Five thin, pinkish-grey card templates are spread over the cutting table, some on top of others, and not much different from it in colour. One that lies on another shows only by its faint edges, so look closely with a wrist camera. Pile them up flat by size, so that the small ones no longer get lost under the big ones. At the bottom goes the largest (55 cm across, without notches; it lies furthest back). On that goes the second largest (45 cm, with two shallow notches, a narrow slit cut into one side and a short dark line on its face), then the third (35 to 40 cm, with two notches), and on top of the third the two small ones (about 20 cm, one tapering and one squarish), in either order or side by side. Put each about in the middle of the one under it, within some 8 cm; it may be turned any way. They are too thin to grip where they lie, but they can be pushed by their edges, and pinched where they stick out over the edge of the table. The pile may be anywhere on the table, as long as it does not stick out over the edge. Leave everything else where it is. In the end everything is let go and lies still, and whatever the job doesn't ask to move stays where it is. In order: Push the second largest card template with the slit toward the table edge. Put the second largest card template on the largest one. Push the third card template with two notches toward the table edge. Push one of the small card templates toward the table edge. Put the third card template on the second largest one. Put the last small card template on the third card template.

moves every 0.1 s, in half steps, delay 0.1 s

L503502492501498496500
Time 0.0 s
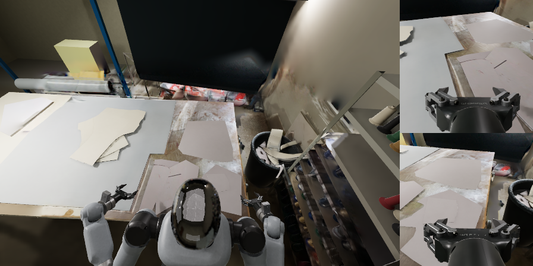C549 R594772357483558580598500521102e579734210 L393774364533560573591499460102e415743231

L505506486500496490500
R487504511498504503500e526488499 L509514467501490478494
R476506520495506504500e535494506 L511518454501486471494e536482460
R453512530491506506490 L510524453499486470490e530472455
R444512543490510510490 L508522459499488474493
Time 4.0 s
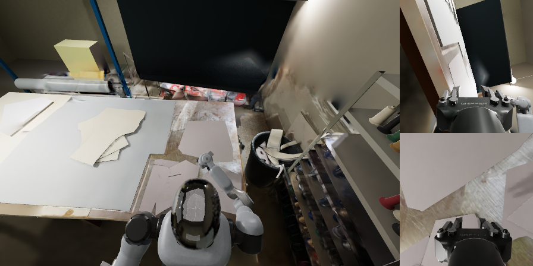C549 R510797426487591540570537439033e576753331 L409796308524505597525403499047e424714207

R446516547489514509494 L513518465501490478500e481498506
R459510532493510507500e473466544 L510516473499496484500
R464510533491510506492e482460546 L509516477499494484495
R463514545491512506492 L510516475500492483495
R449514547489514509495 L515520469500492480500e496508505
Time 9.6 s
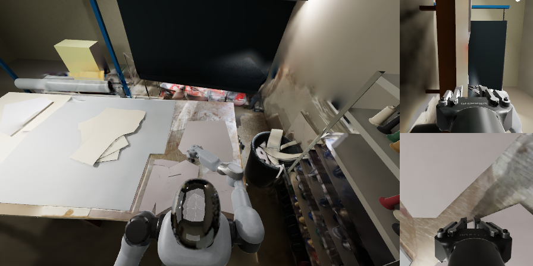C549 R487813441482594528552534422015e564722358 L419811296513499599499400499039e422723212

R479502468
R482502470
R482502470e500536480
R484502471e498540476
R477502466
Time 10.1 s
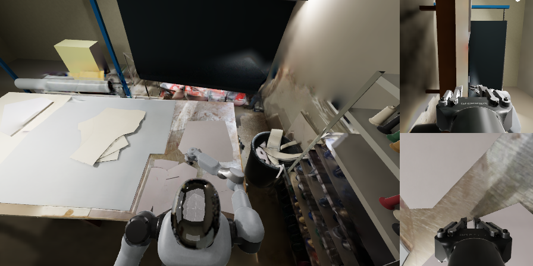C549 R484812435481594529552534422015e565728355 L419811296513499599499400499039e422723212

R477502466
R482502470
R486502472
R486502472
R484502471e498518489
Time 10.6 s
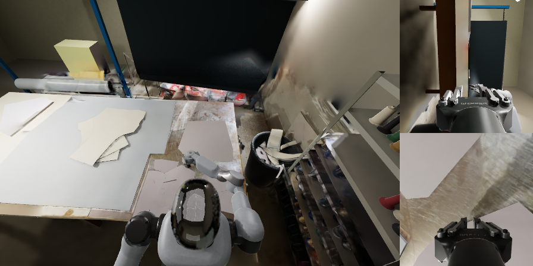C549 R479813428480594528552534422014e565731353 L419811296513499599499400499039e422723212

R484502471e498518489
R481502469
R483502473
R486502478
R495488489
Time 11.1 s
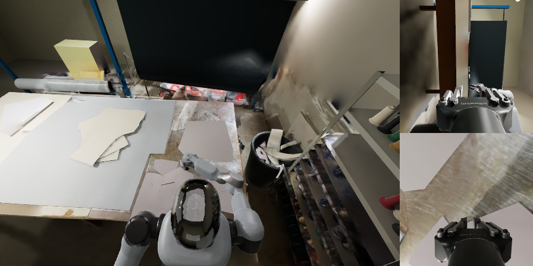C549 R476813423480594528552534422014e565734351 L419811296513499599499400499039e422723212

R500476497
R503464510
R505460516
R505472514
R504486508
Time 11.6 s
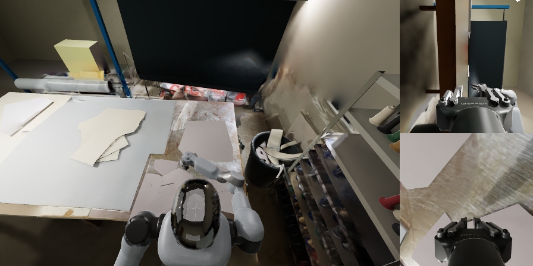C549 R476807422480594527552533422014e565732352 L419811296513499599499400499039e422723212

R502494504
R502496504
R501496506
R501496506
R502496504
R502496504
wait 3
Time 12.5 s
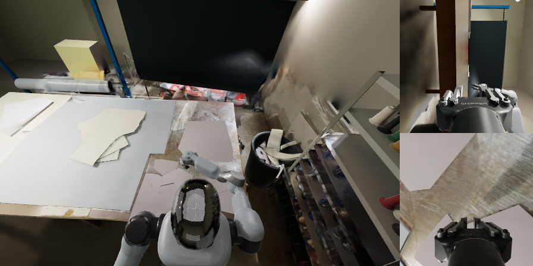C549 R476806423480594528552534421014e567731353 L419811296513499599499400499039e422723212

hold
R510490500 L499500509
R523480499 L499500519500502500500
R542464500 L498498533502504501500
R553454499 L496498544502506501500
R556450501 L496498546500506500500
R557456499 L497496545501506498500
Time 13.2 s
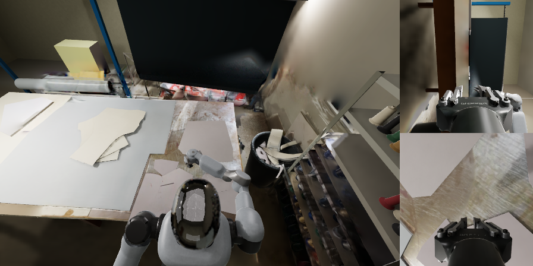C549 R487798423480594527552534421014e576729353 L419812304517500599500400500039e420724214

R560462499500502500500 L497496545501506498500
R566464498500504500500 L496498546
R540476499 L498496530
R543484499502504501500 L503496520
R556486494500506500500 L501500516
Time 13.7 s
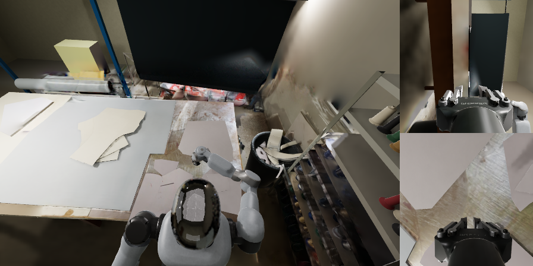C549 R499791423481594528550534420014e588726351 L419811312519499598499400499039e417726216

R577484496500508500500 L500498520
R547490497 L499498514
R547492497500504500500 L500498507500502500462
R557490492500506500500 L498500503500502500462
R577488496500508500500 L499500502500502500474
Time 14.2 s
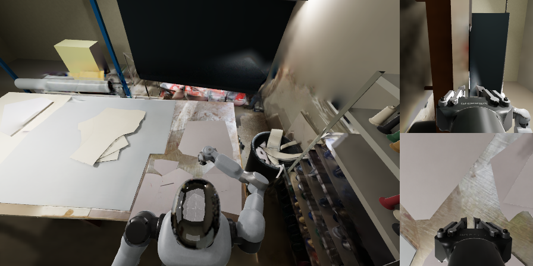C549 R513787422482594530545535418014e598725347 L419811314520499598499400499017e417726216

R551492495 L499500502500500500494
R548492495498504499500
R556490494498506499500
R576488498501508498500
R551492497
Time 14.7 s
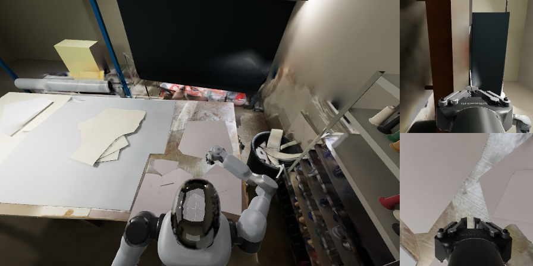C549 R531783422484594531539535415014e609722340 L419812314520499598499400499002e416726216

R548494495500504500500
R556490494499506502500
R576488498500508500500
R551492497
R548494495500504500500e522504474 L500490503
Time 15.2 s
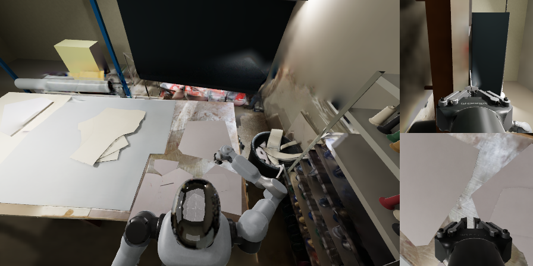C549 R544781422486594532535535413014e617720334 L419811314520499598499400499002e416726216

R558492495500506500500e525506469 L501478506
R576490498500510500500 L501472508
R550492496 L503480507
R535496496 L503472517
R526498494500502500500 L501464526
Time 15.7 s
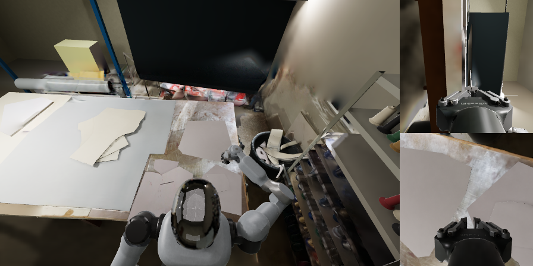C549 R557778422487593533531536412014e623720328 L419807316520500598499400500002e416722214

R530498497 L502458528
R521498498 L502464524
R516498499 L503474517
R508500499 L502480514
R504502498 L501484513
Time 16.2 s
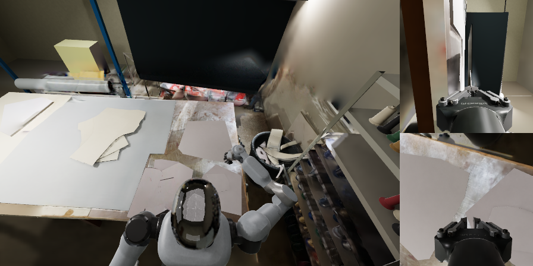C549 R562777421487593534529536411014e626719325 L420799321520499598499400500002e415717212

R501504498 L500486510
L501488508
L500490507
L500490507
L500490507
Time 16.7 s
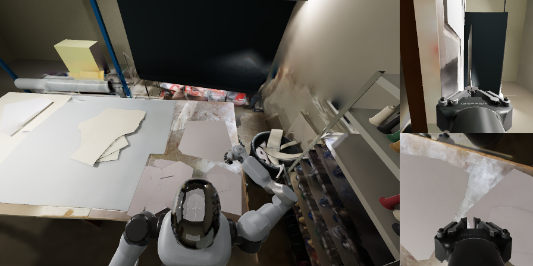C549 R562777421487593534530536411014e626719325 L420796324520499598499400499002e414715212

L500490507
L499494504
hold
hold
hold
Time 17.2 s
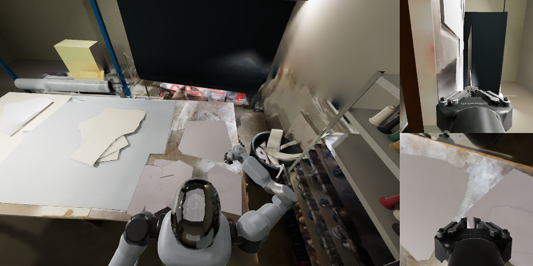C549 R563777421487593534530536411014e626719325 L420795324520499598499400499002e414715212

L508500513
L516498526
L528492547500502500499
L535492560500504500499
L537488561
L535488560500504500499
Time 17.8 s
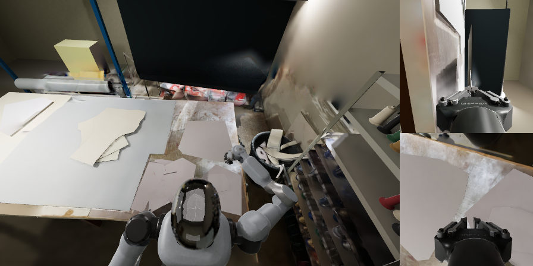C549 R563777421487593534530536411014e626719325 L425795334521501598500400501002e414717213

L537492561
L538488567501504498499
L527490544
L524492542
L531498552499502502499
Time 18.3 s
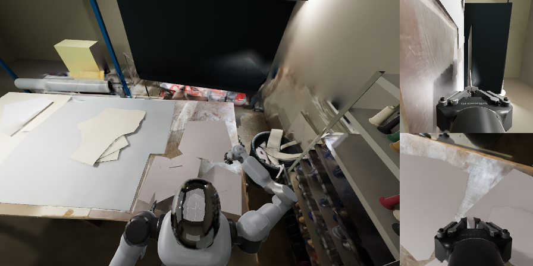C549 R563777421487593534530536411014e626719325 L433794348524501597500400502002e413723216

L539490565
L527490542
L527492542500502500499
L532500555497504500499
L538490567
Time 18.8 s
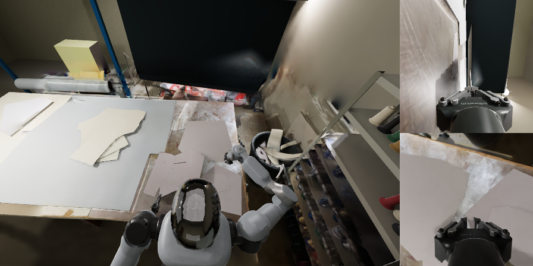C549 R563777421487593534530536411014e626719325 L440794360525503597501400503002e414730220

L524492542
L526494539500502500499
L533500553498504499499
L539492565
L525494540
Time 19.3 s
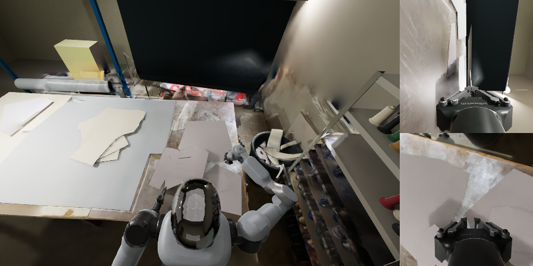C549 R563777421487593534530536411014e626719325 L448792376528504596500400504002e415739228

L524498539499502502499
L532502555
L538492567500504500499
L525496540
L524500539
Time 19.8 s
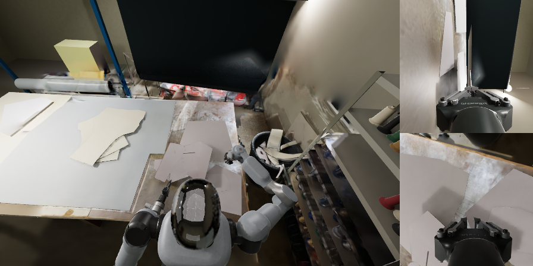C549 R563777421487593534530536411014e626719325 L455792387530505595501400505002e416747235

L533504553498502499499
L539498565500504500499
L524500539
L524500539
L533504553497502500499
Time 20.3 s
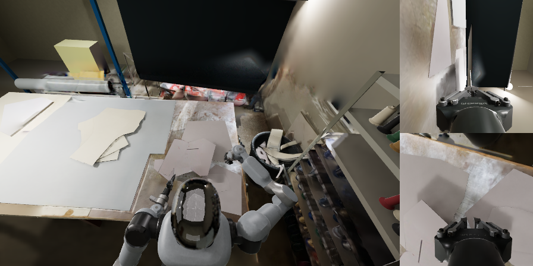C549 R563777421487593534530536411014e626719325 L462793399532506595502400506002e418755246

L539496565e505532561
L522500541500502500499e495518541
L526502539500504500499
L531506552497504500499
L539498565
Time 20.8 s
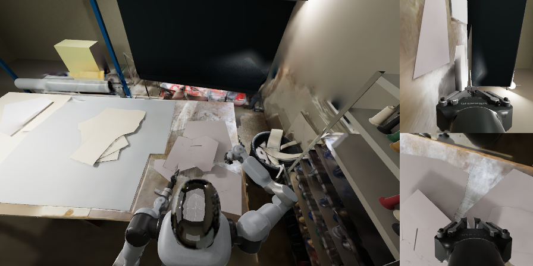C549 R563777421487593534530536411014e626719325 L470792413534507594502400507002e420761257

L525500540
L526502539499504502499
L531506552e505516558
L538496567500504500499
L525502540
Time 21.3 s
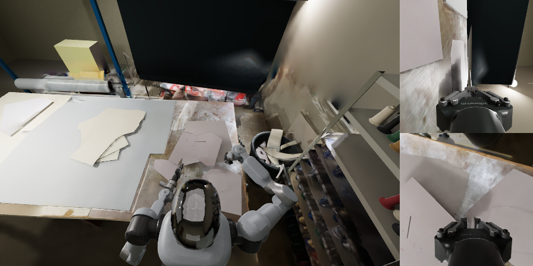C549 R563777421487593534530536411014e626719325 L476792425536508593503400507002e423765269

L524504539
L534506552497502500499
L539498565497504500499e512508573
L524500542e495502551
L522504541
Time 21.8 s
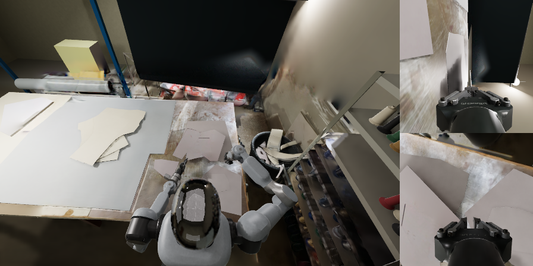C549 R563777421487593534530536411014e626719325 L484791439538509592503400509002e427768284

L531508552497502500499
L539500565
L524502542500502500499
L526506539499504502499e501494550
L531508552e505490565
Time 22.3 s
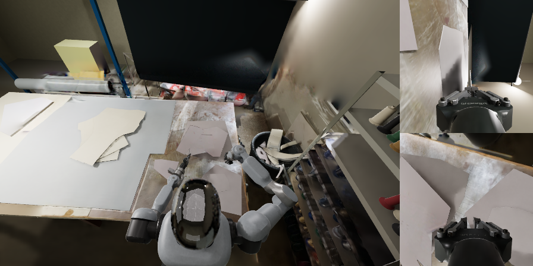C549 R563777421487593534530536411014e626719325 L490792449539510591503401510002e431768296

L534500562499504502499
L528514550
L524526539
L515528523
L508524513e496492526
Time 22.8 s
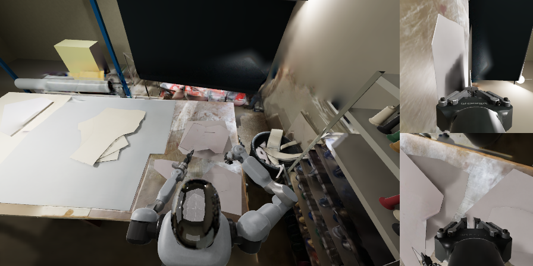C549 R563777421487593534530536411014e626719325 L497795462541511591504401511002e434766309

L503510507500500500514e484490518
L502498504502500501509
L505496504493502503522
L505500506485502507516
L506502509477500511523
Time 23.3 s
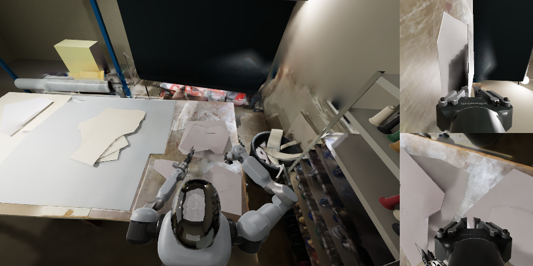C549 R563777421487593534530536411014e626719325 L497798463541516590506401515019e433765313

L506512509471500513514
L509512509468502514519e485480541
L505514511468500514513e488476551
L502512501473500513516
L500512490477502511510
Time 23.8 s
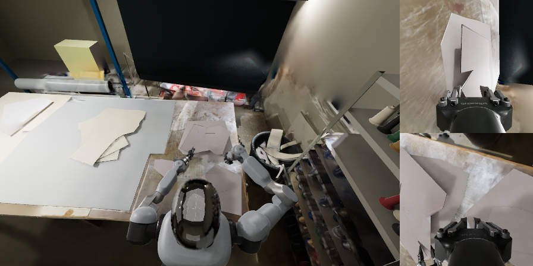C549 R563777421487593534530536411014e626719325 L498803464536547580518412544049e429761320

L489506470487500508507
L480494459
L481478447
L479454448
L488440462
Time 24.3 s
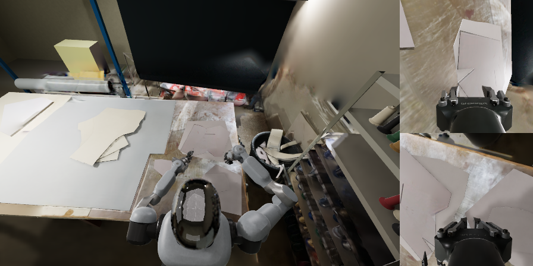C549 R563777421487593534530536411014e626719325 L494802455534554577521416550056e425761317

L494450471
L498472486
L498490496
hold
hold
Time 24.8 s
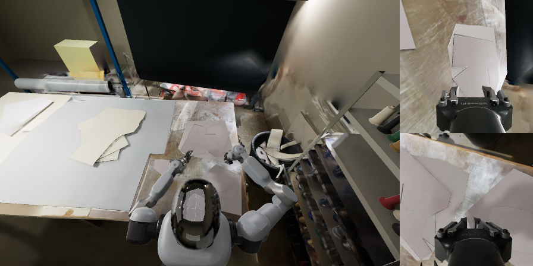C549 R563777421488593534530536411014e626719325 L492794450535553577521415549056e420761313

L498504499
L498504499
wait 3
L487504501494500501500
L476506500490498503500
L452502505485496507492
L437506502478496506492
L448498507485496507494
L448502504485496507491
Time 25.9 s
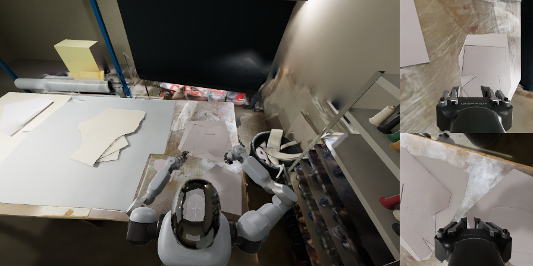C549 R563777421487593534530536411014e626719325 L482796450530564570523424560050e417758317

L442510498478494506492
L435504505483494507494e498488523
R506508502498502499500 L439504505483494507491e502488524
R510518503 L436512500477494508492
R510520503497504500500 L439504505480496508494
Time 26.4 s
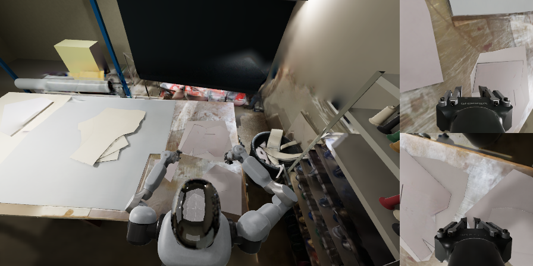C549 R563779422488594533529535411014e626719325 L465799449522580556524440576036e415754323

R520540507497504500500 L436506506480494508491
R529556511496506499500 L434510502478494506492
R533560506494506498500e489530492 L436508503481494506495
R530558509496506499500e486534492 L437510502480494508491
R530562509496508499500 L441510499480496508492
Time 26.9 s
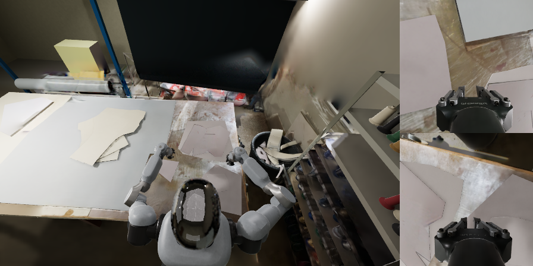C549 R569789424490594531526533409014e624723324 L451801449515589543523455586027e413748331

R535562510496508499500 L442508502481496506494
R523540506 L460508501486496505500
R516536502 L474514501492498504500
R509536504497502500500 L481520499493498503500e485478514
R512538501e484526498 L483518500493498503500e482476514
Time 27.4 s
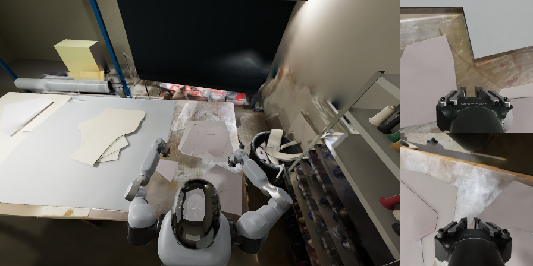C549 R575801426491595530522531408014e622727323 L440804449510594532522467592020e413743337

R509528504e485524497 L479512505495500504500
R506524499 L489512502
R506516502500502500500 L492510501497500500500
R503514502 L497510500
R499512502 L502508501e489488505
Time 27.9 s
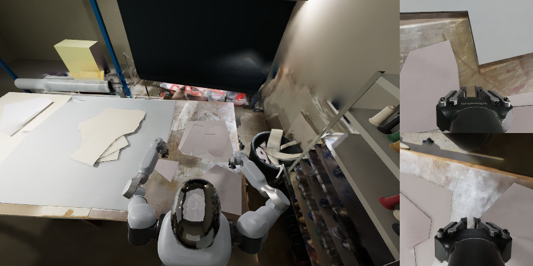C549 R577807426492595529521530407014e620730323 L436807449508596528522471593020e411740339

R498512499 L504510501e485486504
R500512497 L498510503
R500512500 L500510503
R500512500 L503508502
R498508499 L503504502
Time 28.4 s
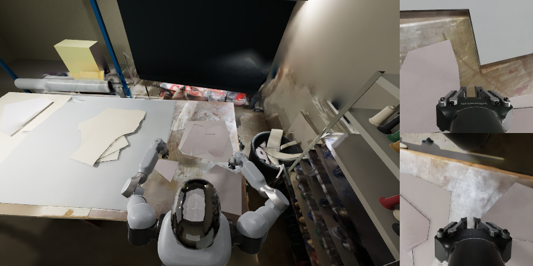C549 R577810427492595529521530407014e619732323 L437809449508596528522471593020e409738340

R500504497e494510498 Le494494501
Re494510498 Le494494501
hold
hold
hold
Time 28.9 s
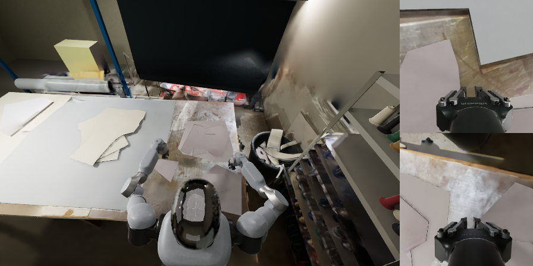C549 R577811426492595529521530407014e619733322 L437810449508596528522471593020e409738340

hold
hold
hold
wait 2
R500504500 L498504499
R500508500 L498508499
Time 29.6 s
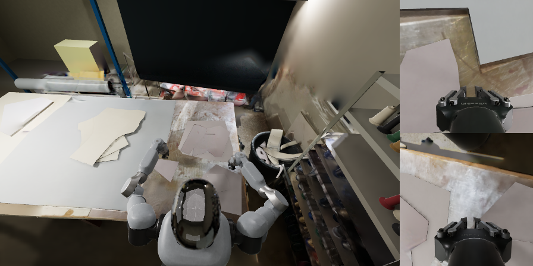C549 R577811426492595529521530407014e619733322 L437810449508596528522471593020e409738340

R502508501 L498508499
R502506501 L500508497
R502506501 L501506498
R502506501 L504508498e489490502
R503506500 L504508498e488488503
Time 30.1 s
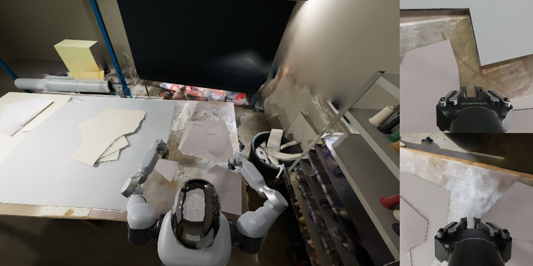C549 R577812426492595529521530407014e618733322 L437811449509596528522471593020e409737340

R503506500 L496504499
R501506498 L497504500
R501508498 L500506500
R502508501 L501506498
R502506501 L503504500
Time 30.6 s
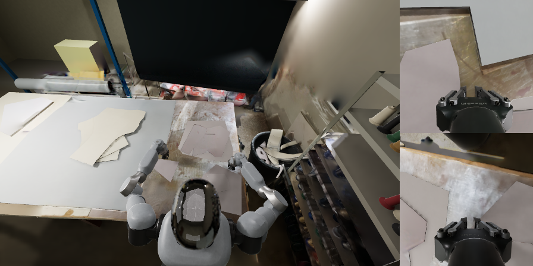C549 R577813426492595529521530407014e618734322 L437812449508596528522471593020e407736340

R503504500 L502504497
R503504500 L502504497
R503504500 L502504497
R503504500 L502504497
R501504498 L502504497
R501504498 L502502497
R502504497 L502502497
R502502497
R501502498
R501504498
R501502498
R501502498
R501502498 L501504498
R501502498 L501504498
R501502498 L501506498
R501502498 L501506498
R502502497 L501506498
R501502498 L501506498
R501502498 L501506498
R501502498 L501506498
R501502498 L501506498
R502502497 L501506498
R501502498 L501506498
R501502498 L501506498
R501502498 L501506498
R501502498 L501506498
R501502498 L501506498
R501502498 L501506498
R501502498 L501506498
R501504496 L501506496
R500504490 L500506490
R496504482 L500506480
R493504473 L498506472
R489504467 L497506466
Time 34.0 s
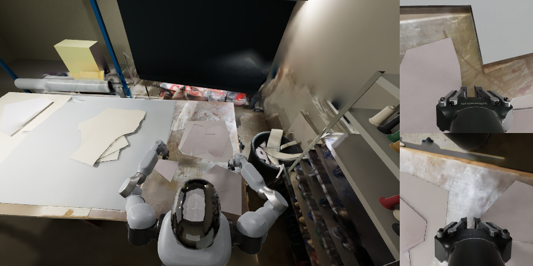C549 R576813425492595530521531407014e619734321 L437812447509595529522470593018e405737338

R489504465 L496506465
R489504465 L494506464e469494478
R489504465 L494506464e468492479
R487504466 L493506465
R487504466500500500500 L496506465
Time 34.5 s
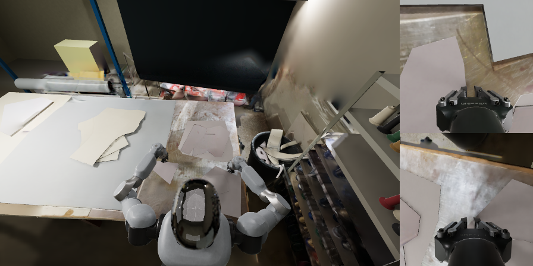C549 R574813419492595530521531407014e621734317 L437812440509595529522470593018e400737333

R487504466e506510475 L497506463
R487504463 L495506462
R486504465 L496506465
R487504466 L496504465
R489504465 L496504465e472486480
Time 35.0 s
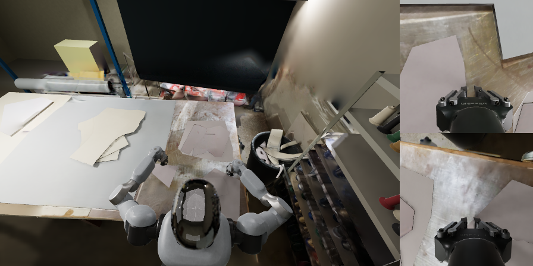C549 R571813412493595531521532408014e623735312 L437812432509595529522470593018e395737327

R489504465 L496504465e472484480
R489504465499498502500 L493504468
R489502467 L496504468502500501500
R490502466 L496504468
R489502467 L497504466
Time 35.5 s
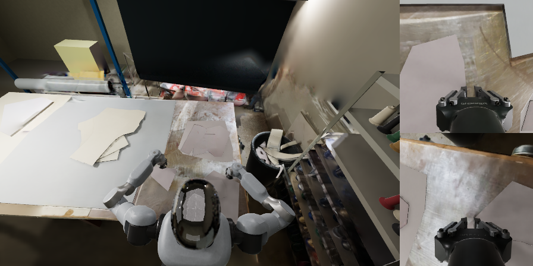C549 R569813406492595531521532408014e625735308 L436812425509595530522469592018e390735322

R489504467 L499504467
R489502467499500502500 L496504468
R489502467 L496504468
R491502469 L496504468
R489502470 L498504469
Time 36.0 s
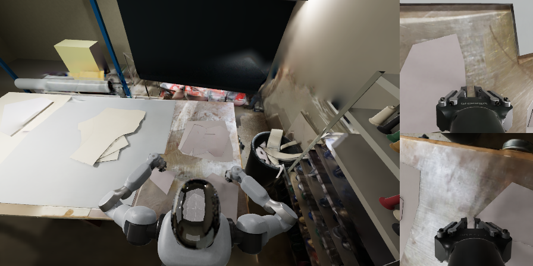C549 R567813400492594532521533408014e627735304 L436812419509595530522469592018e386734316

R489502470500500500500 L498504469
R492502474 L497504470
R492502477 L497504470500500500500
R497490488 L495504469
R500478497 L496504468
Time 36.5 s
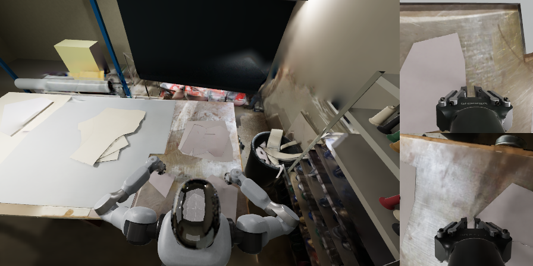C549 R566813396492594532521533408014e628734302 L435812412509595531522468592018e383733312

R501466506 L497504470
R503458512 L498504472e495504476
R503470512 L497504480e500508480
R503484510 L498504479
R502490504 L498504476500500500500
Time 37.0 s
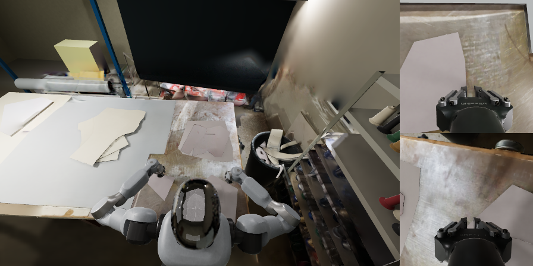C549 R566808396492595531521532408014e628733303 L435812408509595531522468592018e381732307

R502492504 L498504479
R502492504 L498504482
R500494503 L498504482
R500494503 L497504483
L497504483e501506486
